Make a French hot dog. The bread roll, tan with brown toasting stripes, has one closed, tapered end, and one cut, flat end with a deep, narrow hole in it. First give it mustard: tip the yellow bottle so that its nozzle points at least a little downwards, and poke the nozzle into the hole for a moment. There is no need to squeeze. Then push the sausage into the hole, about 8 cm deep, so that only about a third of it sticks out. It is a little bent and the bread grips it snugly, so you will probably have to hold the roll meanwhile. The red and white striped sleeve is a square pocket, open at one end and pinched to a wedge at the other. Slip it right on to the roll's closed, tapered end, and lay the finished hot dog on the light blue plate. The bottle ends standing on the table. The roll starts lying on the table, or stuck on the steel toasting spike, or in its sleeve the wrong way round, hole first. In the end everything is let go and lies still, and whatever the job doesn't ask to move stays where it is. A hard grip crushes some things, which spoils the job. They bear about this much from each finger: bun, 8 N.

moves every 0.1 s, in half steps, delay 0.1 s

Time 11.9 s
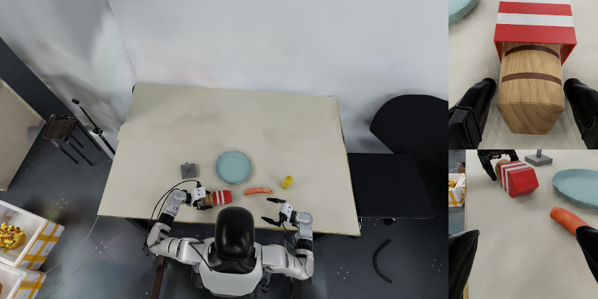C562 R551779326408518535535498594082e581764264 L493795338580558514517500401057e444760288

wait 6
L500500500500500500495
L500500500500500500495
L500500500500500500495
L500500500500500500495
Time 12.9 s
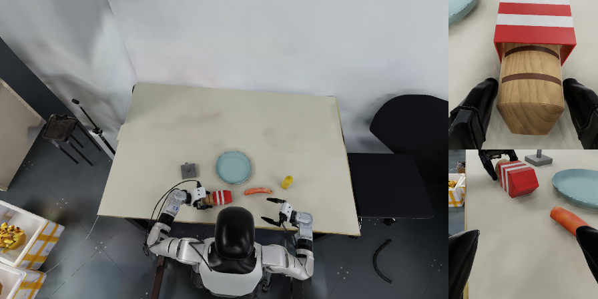C562 R551779326408518535535498594082e581764264 L494795338580558514517500401052e444760288

L500500500500500500495
L500500500500500500495
hold
hold
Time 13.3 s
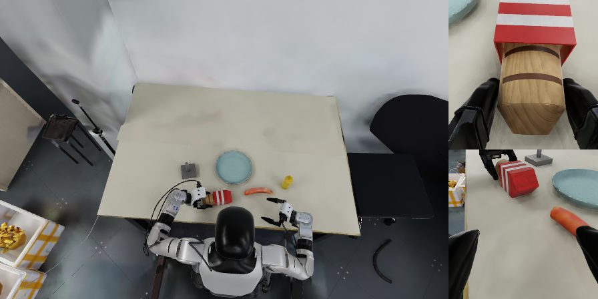C562 R551779326408518535535498594082e581764264 L494795338580558514517500401048e444760288

hold
L500500500500500500508
hold
hold
hold
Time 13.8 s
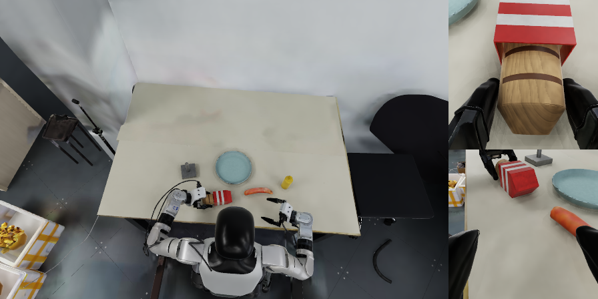C562 R551779326408518535535498594082e581764264 L494795338580558514517500401048e444759288

R488490503493504511500 L502470500498500496500
R475482508488506521500 L504440500493498493500
R465472509484508529500 L512430499486494479500
R461472509482508531500 L518438499479492468500
R461470509482508531500e500500496 L520450498475490460500
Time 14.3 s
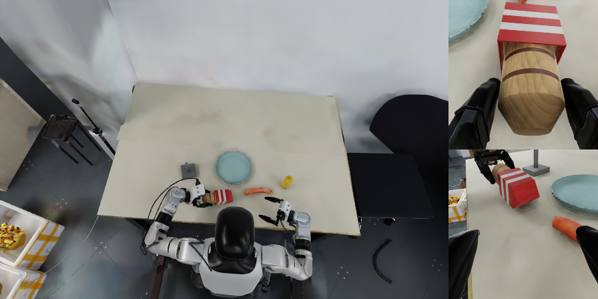C562 R547776328408510538539509592082e580764264 L494788338584553512519493402048e443758288

R461472509480506532500e498500498 L518456501475490460500
R460472507480506532500 L516460501475490460500
R460472507481508534500 L516462501475490460500
R460472507483508533500 L516462499475490460500
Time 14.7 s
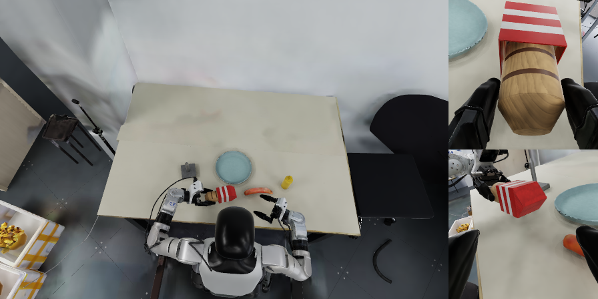C562 R542772330410498543541526587082e579765263 L498781337593535511521473406048e444760288

R460472507482506531500 L516462499473490460500
R460472507482506531500 L516462499473490460500
R460472507482506531500 L514462499473490460500
R460470507482506531500 L514464499473490460500
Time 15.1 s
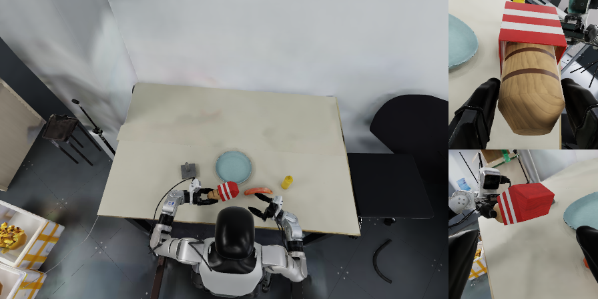C562 R536768332414486549540543581082e576768263 L501775337598514513518453413048e447763287

R460472505480506532500 L514462499475490460500
R458472505480506532500 L516462499475490460500
R458472505482506531500 L516462497475490460500
R458472505482504531495 L516460497475492460500
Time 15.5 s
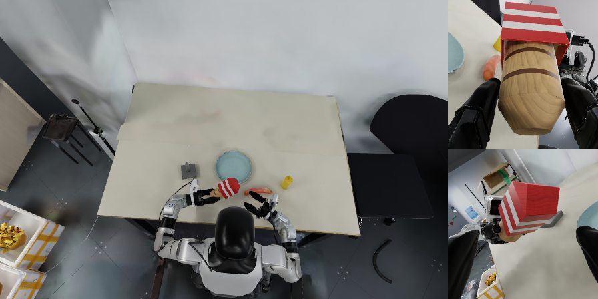C562 R531764335421477557535558573082e571771262 L504770337598494520512436424048e450766285

R458472503482504531495 L516460497475492460500
R456470503482504531500 L516460495475492460500
R456470503482504531500 L516460495475492460500
R456470503482504531500 L516460495477492460500
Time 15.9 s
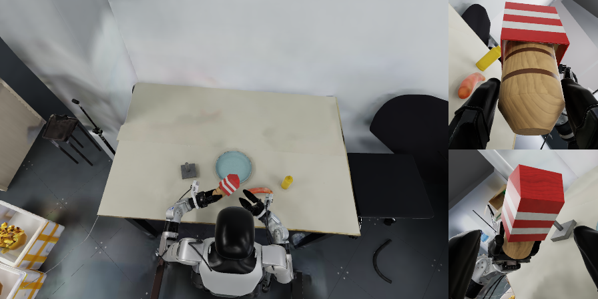C562 R525760337430469564527572564078e565774261 L507764337593476529500423436048e454770281

R456470501482504531500 L516460495477494460500
R468478499490502521500 L511472493486498473500
R477486494497498510500 L506482494495500486500
R487492493 L504490494
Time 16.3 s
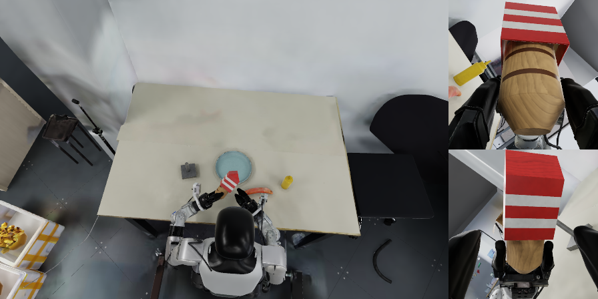C562 R521757338437466570519580556078e558776260 L509759337585464537489417445048e458773278

R487492493502496504500 L504492494
R487492493502496504500 L506492494500504494500
R487492493502496504500 L506492494
R492494495 L504494494
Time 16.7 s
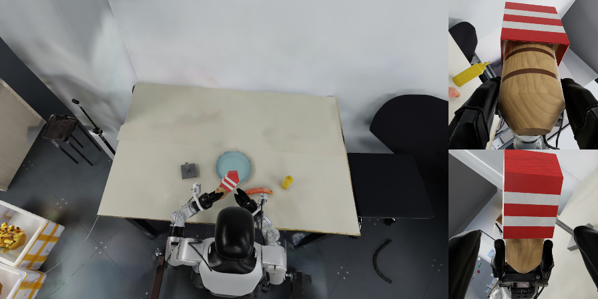C562 R520757338437466570518581556078e558776260 L509759337585463538488417446048e459773278

R496496496 L504496496
R498498498 L504498498
hold
hold
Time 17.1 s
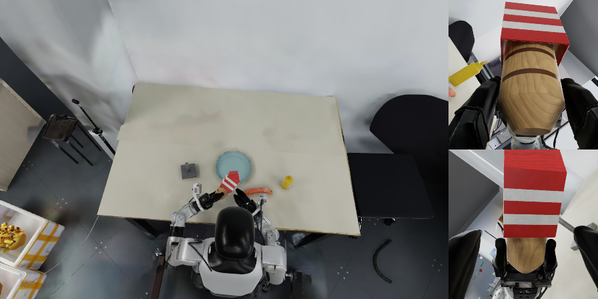C562 R519756338437465569517580557078e558776260 L509758336585462537486417446048e459773278

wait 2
R497496514501502516500
R494492527502506530500
R487492537500506526494
R483494533499502512494
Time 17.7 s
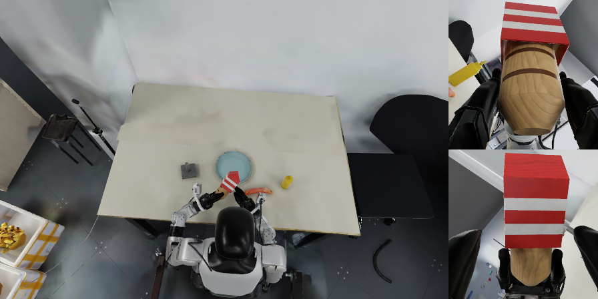C562 R518754340443457569509581558077e554777262 L510758336585462536486417446048e459773278

R480492526500500504491
R484496521498500502494
R485496517
R487498517
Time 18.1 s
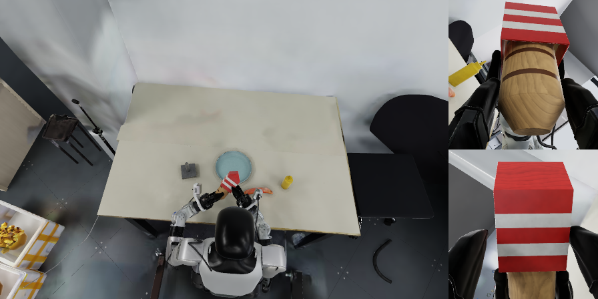C562 R516752344445453569506581559068e551778267 L510758336585462536486417446048e459773278

R487496515
R487496515
R487496513
R489498511
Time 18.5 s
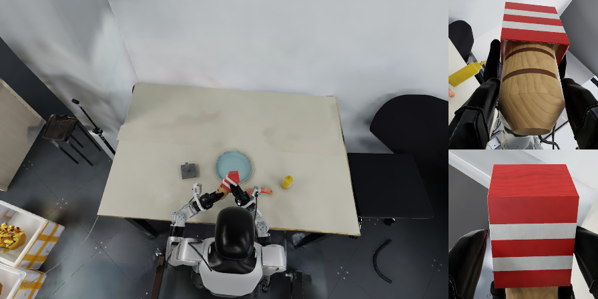C562 R514751347445453570506581558068e550778269 L510758336585462536486417446048e459773278

R493500507500500500494
R494500504500500500494
R494500502500500500488
R496500502500498498488
